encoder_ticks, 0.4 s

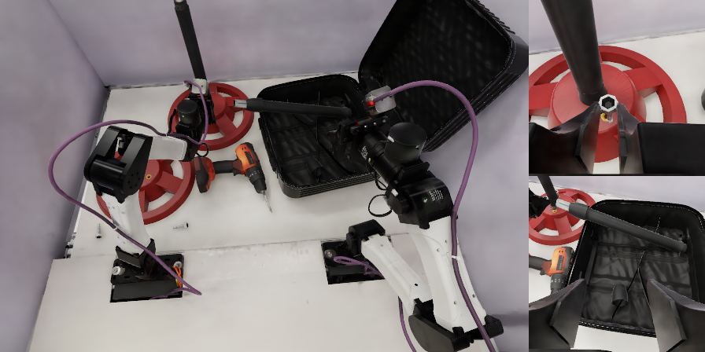R joints 13 30 55 -37 -4 0, 211 -242 330, 94 28 -21, 29 -96 -1, 67. L joints -24 113 57 48 -13 -2, 511 120 132, 97 -19 -13, -19 -98 0, 19. Camera -200 -33 870, 49 -2 -87, -7 -100 -2
2194,2391,2677,1627,2005,2050,67,1771,3329,2698,2590,1904,2030,19

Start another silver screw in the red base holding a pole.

2194,2391,2677,1627,2005,2050,68,1774,3331,2696,2579,1912,2032,0
